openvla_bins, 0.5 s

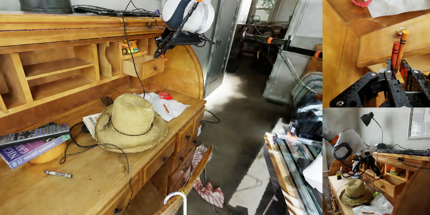R 1 -270 834, -37 44 82, -85 20 -49, 14. Camera 439, 6 -88 -48

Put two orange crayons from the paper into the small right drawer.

93 112 157 127 128 128 0
